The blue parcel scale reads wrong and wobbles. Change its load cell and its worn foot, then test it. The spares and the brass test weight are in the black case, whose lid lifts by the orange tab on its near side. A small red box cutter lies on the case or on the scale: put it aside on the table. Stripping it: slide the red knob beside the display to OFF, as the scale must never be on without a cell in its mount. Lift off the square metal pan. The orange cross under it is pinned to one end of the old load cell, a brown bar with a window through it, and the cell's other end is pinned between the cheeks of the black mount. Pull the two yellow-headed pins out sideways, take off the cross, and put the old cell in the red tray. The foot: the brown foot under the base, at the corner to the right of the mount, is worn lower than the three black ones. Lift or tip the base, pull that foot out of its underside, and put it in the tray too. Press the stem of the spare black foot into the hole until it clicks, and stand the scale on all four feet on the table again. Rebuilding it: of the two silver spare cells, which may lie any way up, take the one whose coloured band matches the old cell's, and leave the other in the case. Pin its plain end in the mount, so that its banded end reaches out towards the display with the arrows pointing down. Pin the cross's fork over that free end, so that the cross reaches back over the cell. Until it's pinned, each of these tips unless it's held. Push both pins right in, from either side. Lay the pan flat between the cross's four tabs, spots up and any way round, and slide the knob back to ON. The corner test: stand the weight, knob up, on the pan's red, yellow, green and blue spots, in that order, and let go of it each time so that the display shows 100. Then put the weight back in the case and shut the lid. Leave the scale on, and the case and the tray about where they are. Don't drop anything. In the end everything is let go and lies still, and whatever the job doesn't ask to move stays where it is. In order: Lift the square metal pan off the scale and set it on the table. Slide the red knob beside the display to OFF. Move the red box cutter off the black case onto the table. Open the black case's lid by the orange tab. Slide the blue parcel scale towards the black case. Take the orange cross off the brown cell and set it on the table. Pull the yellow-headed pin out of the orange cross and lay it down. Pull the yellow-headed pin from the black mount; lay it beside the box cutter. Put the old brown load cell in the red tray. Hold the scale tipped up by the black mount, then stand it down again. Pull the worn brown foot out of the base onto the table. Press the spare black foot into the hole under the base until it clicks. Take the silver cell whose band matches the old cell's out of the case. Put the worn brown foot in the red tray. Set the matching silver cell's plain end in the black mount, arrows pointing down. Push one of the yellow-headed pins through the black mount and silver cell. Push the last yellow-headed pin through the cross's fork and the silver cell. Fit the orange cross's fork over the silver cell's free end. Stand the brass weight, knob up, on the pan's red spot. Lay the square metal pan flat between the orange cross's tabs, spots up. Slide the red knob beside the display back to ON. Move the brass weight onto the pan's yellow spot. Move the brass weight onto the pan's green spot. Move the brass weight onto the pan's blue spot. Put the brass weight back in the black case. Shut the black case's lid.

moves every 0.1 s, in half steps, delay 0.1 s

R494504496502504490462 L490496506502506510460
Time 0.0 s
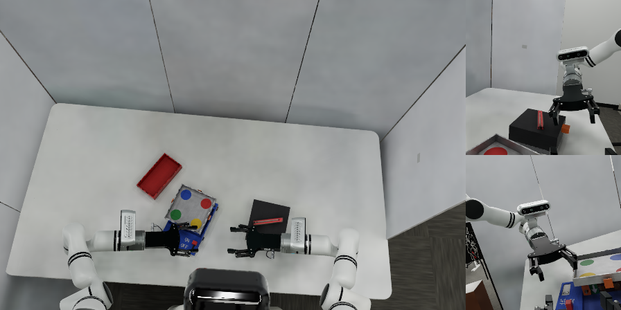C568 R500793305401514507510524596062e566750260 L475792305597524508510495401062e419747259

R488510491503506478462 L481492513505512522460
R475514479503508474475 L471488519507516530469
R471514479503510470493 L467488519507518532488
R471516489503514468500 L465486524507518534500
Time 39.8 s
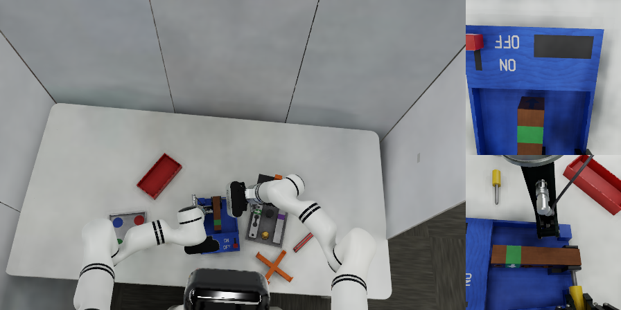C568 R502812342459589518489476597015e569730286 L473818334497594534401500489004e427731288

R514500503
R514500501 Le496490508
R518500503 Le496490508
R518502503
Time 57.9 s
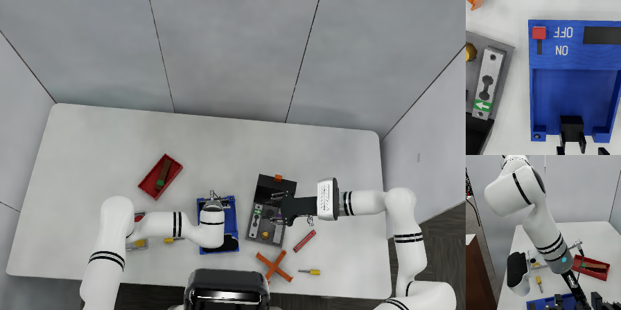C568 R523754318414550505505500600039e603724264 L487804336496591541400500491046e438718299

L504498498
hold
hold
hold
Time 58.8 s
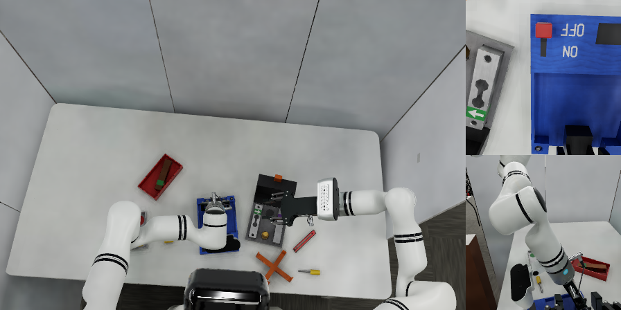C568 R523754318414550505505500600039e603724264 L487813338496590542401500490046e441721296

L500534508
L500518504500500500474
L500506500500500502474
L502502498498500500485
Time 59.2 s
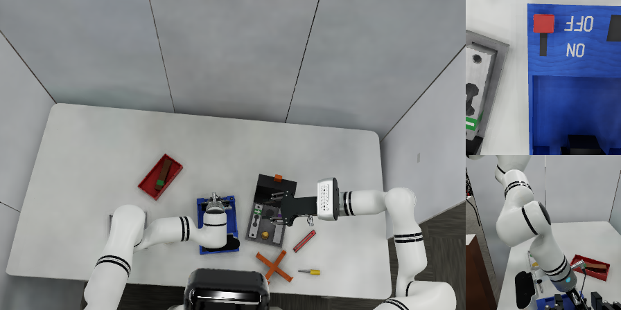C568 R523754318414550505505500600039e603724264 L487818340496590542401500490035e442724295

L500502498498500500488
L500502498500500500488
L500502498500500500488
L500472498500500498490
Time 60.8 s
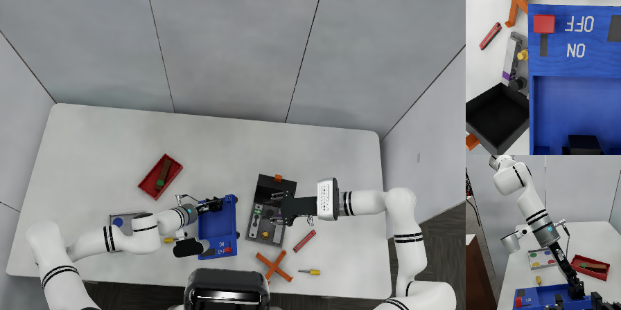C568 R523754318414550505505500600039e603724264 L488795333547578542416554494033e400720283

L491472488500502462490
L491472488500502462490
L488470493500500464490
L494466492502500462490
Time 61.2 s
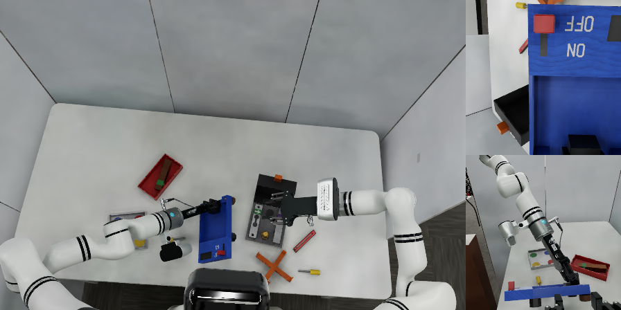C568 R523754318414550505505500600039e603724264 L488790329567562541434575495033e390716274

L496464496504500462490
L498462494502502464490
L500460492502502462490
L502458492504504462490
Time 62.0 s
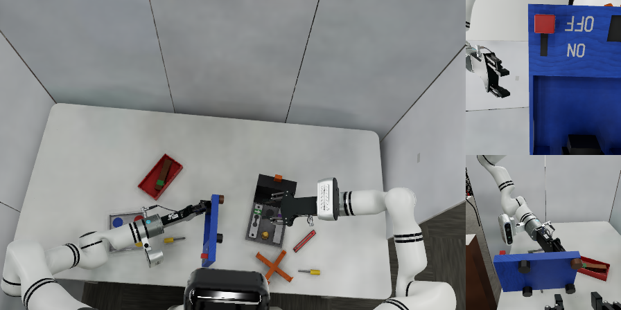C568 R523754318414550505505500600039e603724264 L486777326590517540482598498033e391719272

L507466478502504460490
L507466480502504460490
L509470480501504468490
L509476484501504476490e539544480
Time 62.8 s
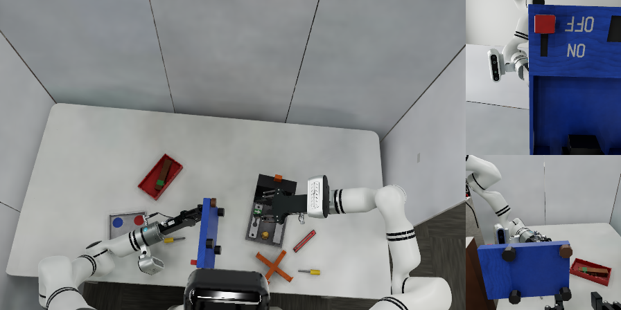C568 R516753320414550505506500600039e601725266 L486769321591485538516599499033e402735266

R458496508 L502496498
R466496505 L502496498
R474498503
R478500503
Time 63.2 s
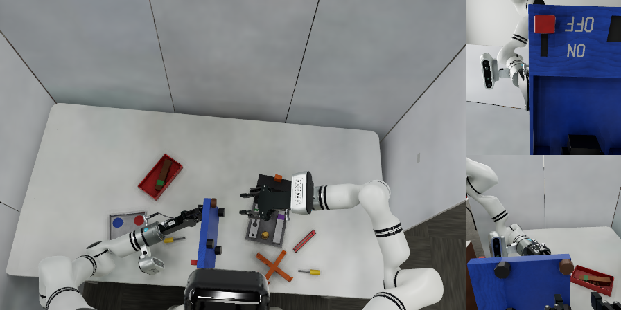C568 R508752321414550505506500600039e598725270 L486769321591485538517599499033e402735266

R482500503
R486498503
R488500503
R488500501
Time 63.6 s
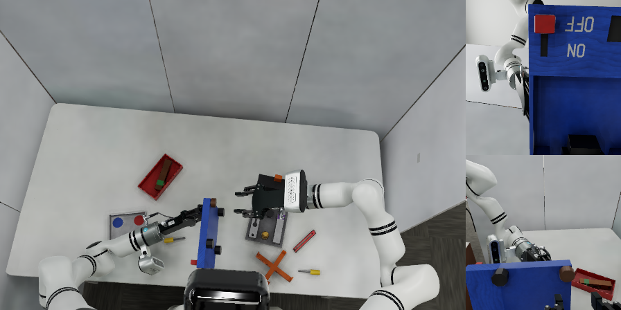C568 R504752322414550505506500600039e597726272 L486769321591485538516599499033e402735266

R488500501
R488500501
R492500500
R496500500
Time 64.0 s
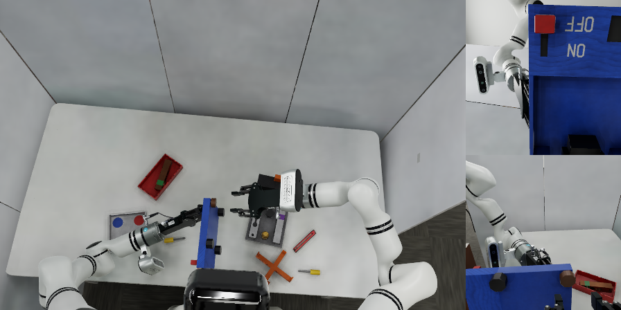C568 R502752322413550505506500600039e596726273 L486769321591485538516599499033e402735266

hold
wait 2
R478510501498500502500
R454516502498500504500
R450516500
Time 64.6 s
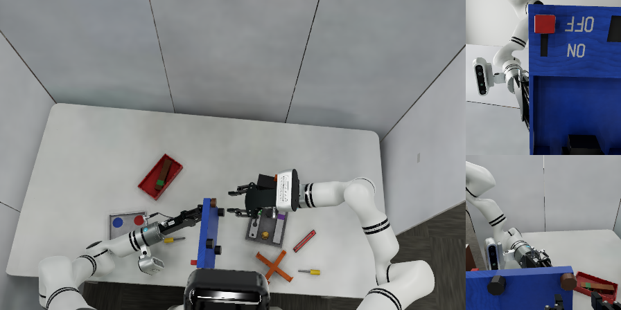C568 R499753322413549505505500600039e594727273 L486769321591485538517599499033e402735266

R458512500500498504500
R466512501
R470514501
R484508501500500500472
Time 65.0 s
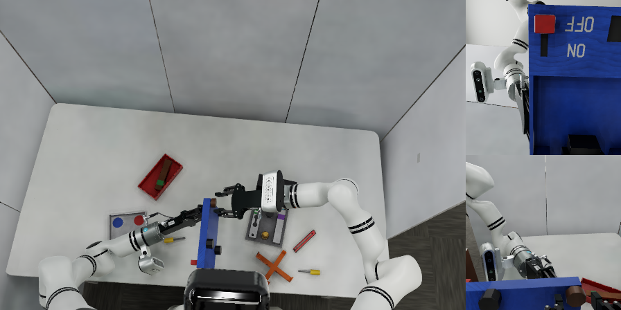C568 R490756322412548504505500600039e589730275 L486769321591485538517599499033e402735266

R496502500500500500472
R500500502500502500482
R500500502500502500489
R500500502500500500489
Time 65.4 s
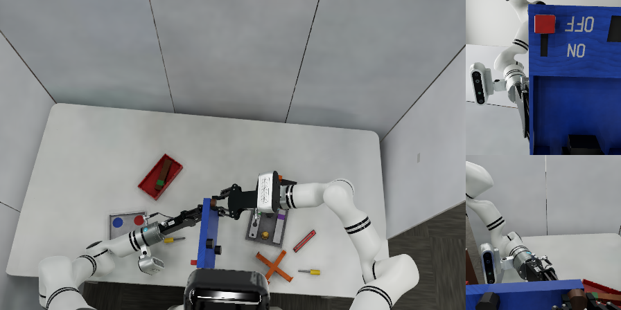C568 R489756322412548504505500600023e588730275 L486769321591485538517599499033e402735266

R502500502500500500489
R508500500
R516498499
R528498501
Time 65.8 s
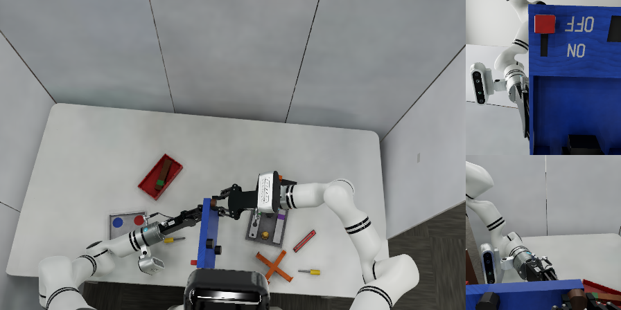C568 R489756322412547504505500600023e589730275 L486769321591485538517599499033e402735266

R532498501
R528498501
R518500501
R514500499
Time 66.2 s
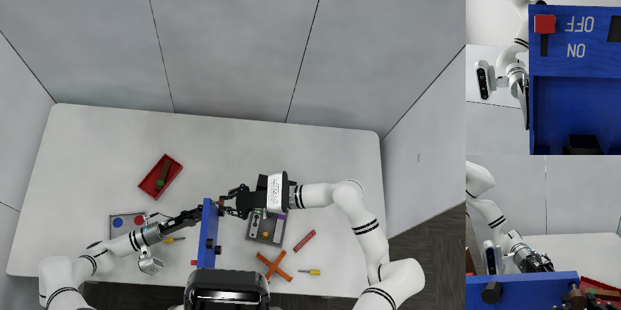C568 R494756322412547504505500600023e591729274 L486769321591485538517599499033e402735266

R516498499
R516498499
R516500499
R516500499
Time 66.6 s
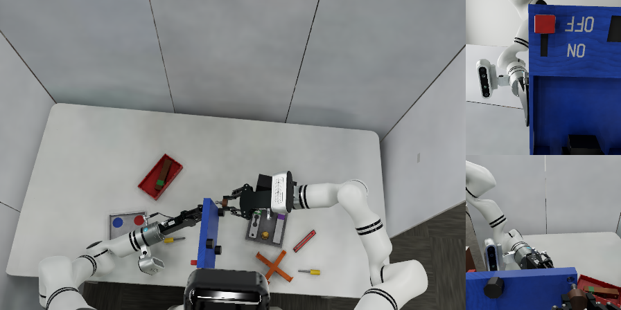C568 R497755322412547504505500600023e592729273 L486769321591485538517599499033e402735266

R516498499
R512500499
R506500500
R504500500
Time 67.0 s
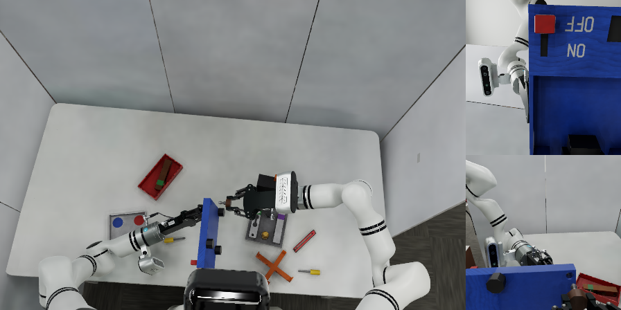C568 R499755322412548504505500600023e593729272 L486769321591485538517599499033e402735266

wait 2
R505526484500498496490
R509552468500494492490
R505544472500496494490
R503540472500496494490
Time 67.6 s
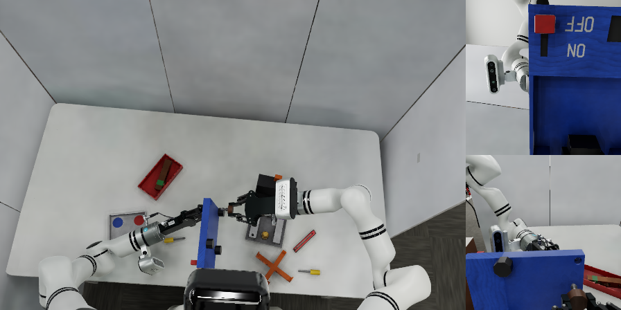C568 R500761318414551502503500600023e594730270 L486769321591485538517599499033e402735266

R505554466500494492490
R506562460500492490490
R503538474500496494490
R503536476500496494490
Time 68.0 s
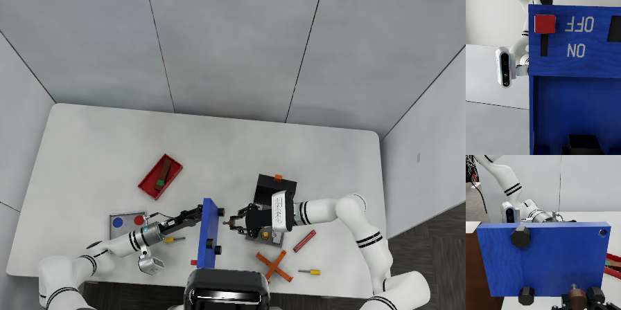C568 R502772312417556499499500600023e594733266 L486769321591485538517599499033e402735266

R505550468502494492490
R506562460500492490490
R503538476500496494490
R501536476500496496490
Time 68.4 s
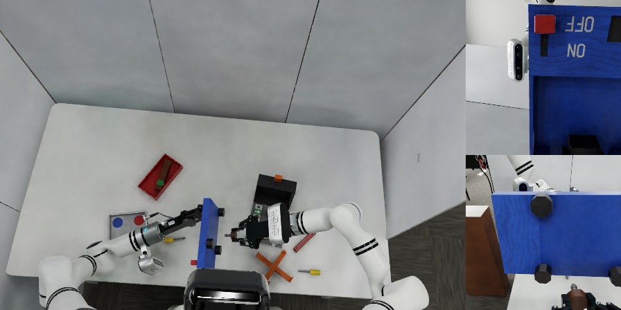C568 R503782305421561496494500600023e594735263 L486769321591485538517599499033e402735266

R503550466502494494490
R502562458500494490490
R501538476500498494490
R489534476500498496490e483520485
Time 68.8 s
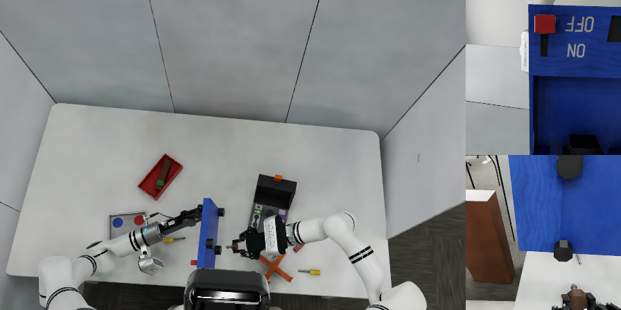C568 R504792299424565493491500600023e593738259 L486769321591485538517599499033e402735266

R481548469502496494490e477526481
R474556459500494494490
R483532477
R471528481
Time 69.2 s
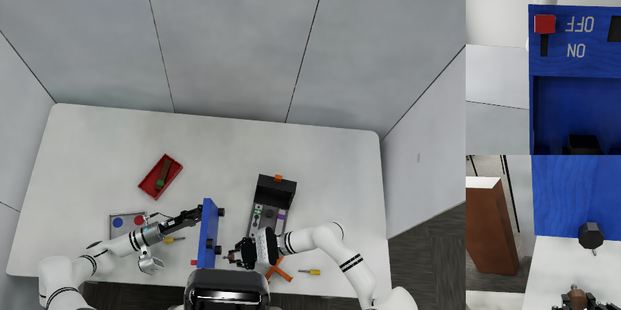C568 R501801293427568491488500599023e589742256 L486769321591485538517599499033e402735266

R457540476500498500490
R447544468
R465524484
R461520486
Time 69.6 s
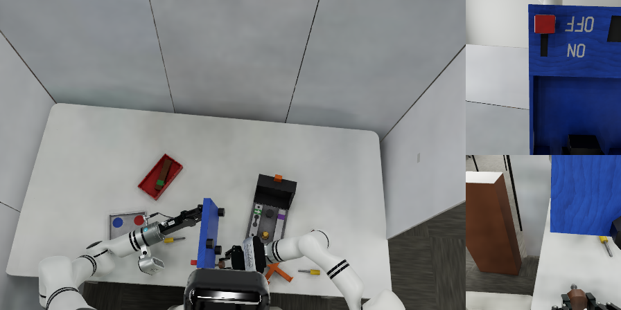C568 R493808288428568490487501599023e584745254 L486769321591485538517599499033e402735266

R449532482
R439534473
R461518486
R474524491
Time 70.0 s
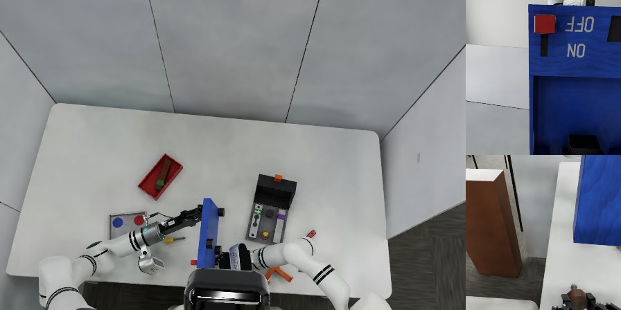C568 R485815284428568490487500599023e578749252 L486769321591485538517599499033e402735266

R476542493
R480534491
R490520496e498498510
R496510498500500500518e507496512
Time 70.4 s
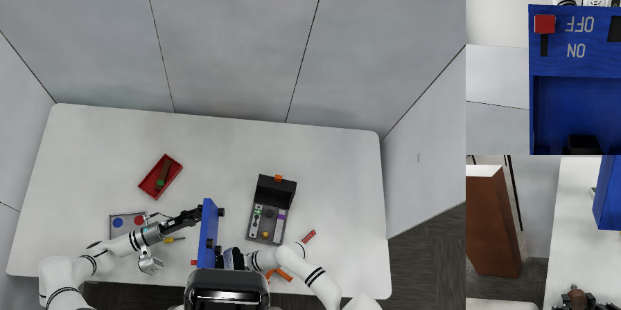C568 R481821283427568490487501599023e574750252 L486769321591485538517599499033e402735266

R502502504502500498518
R502500502502500498513
hold
hold
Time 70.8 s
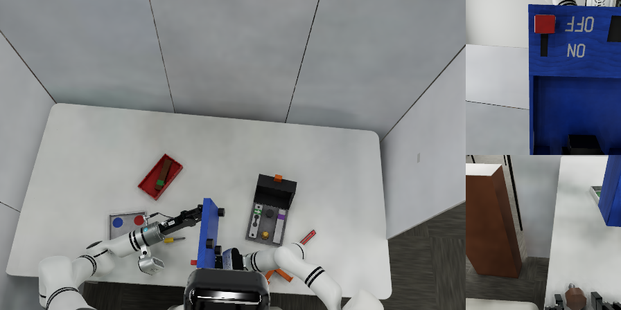C568 R481822283428569491487500599039e575750253 L486769321591485538517599499033e402735266

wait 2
R522478509502498496500
R545456518502496492500
R560454541509490480500
R560456553513486469500
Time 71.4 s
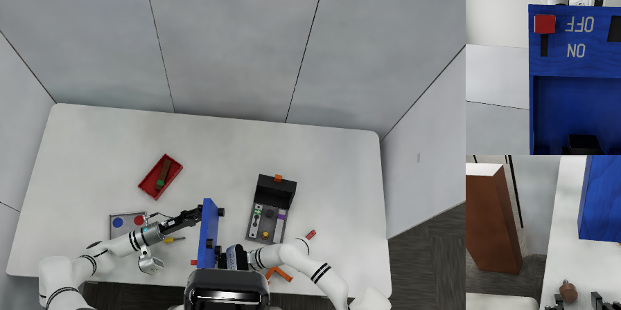C568 R486816285431572490486500599040e579747257 L486769321591485538517599499033e402735266

R555452562515484467500
R555454560515482467500
R551460558515484469500
R546466554513486471500
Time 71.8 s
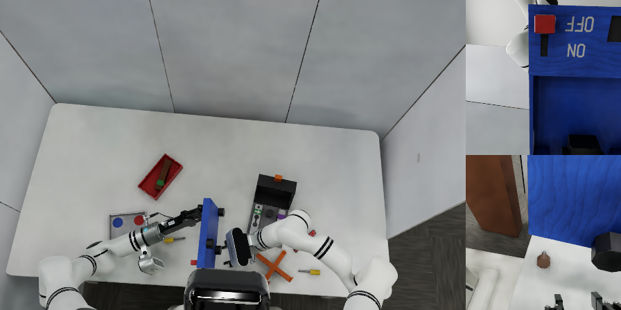C568 R498807297450586491475496597040e581737273 L486769321591485538517599499033e402735266

R534474539509490480500
R538482540509490480500
R548488546509488474500
R536490540509492480500
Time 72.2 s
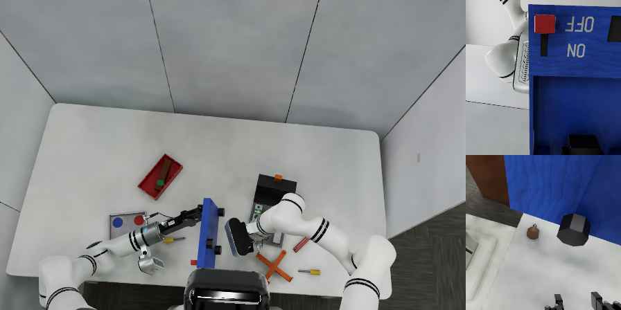C568 R506802306467594493466495594040e578729283 L486769321591485538517599499033e402735266

R536496538509490480500
R550502544509488474500
R540500540509492480500
R540500538509492480500
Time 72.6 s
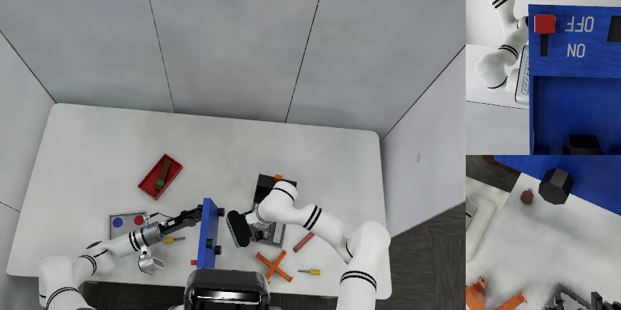C568 R515802314483598498459495591040e574723290 L486769321591485538517599499033e402735266

R548502544509488476500
R538500540507490480500
R531500533507494482500
R529502529507492484500e480496507
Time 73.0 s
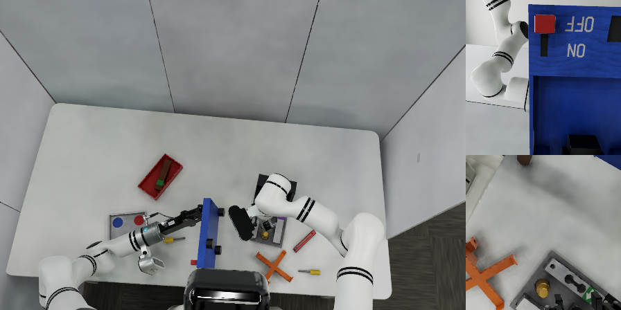C568 R524802322498600503453497588040e570719293 L486769321591485538517599499033e402735266

R525502525505492486500
R521502519503496488500
R513500515504496492500
R511500512502496494500
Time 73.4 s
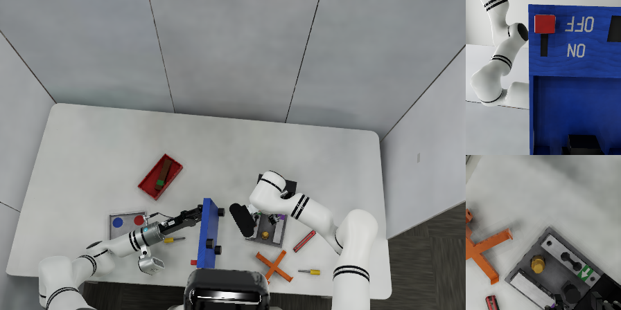C568 R529803327507600507449498586040e567717294 L486769321591485538517599499033e402735266

R510500510502496494500
R508500510502498494500
R506502508502498494500
R506502508502496494500
